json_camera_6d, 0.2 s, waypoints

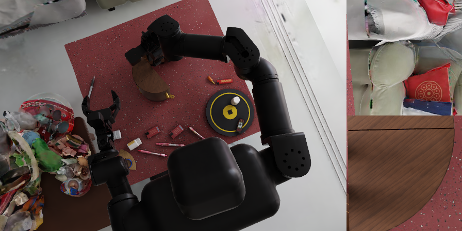R -86 -236 1187, -9 23 97, -63 -77 13, 19. L -294 -98 1100, -21 -89 40, 98 -22 2, 94. Camera 1349, 0 -13 -99
{"right": {"position": [-0.086, -0.236, 1.187], "rotation": [-0.771, 0.600, -0.212, -0.630, -0.766, 0.127], "gripper": 0.019}, "left": {"position": [-0.294, -0.098, 1.100], "rotation": [-0.067, -0.390, -0.918, 0.976, -0.216, 0.021], "gripper": 0.094}}

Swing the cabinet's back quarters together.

{"right": {"position": [-0.086, -0.236, 1.186], "rotation": [-0.772, 0.601, -0.209, -0.630, -0.766, 0.125], "gripper": 0.020}, "left": {"position": [-0.294, -0.098, 1.100], "rotation": [-0.067, -0.390, -0.918, 0.976, -0.216, 0.021], "gripper": 0.094}}
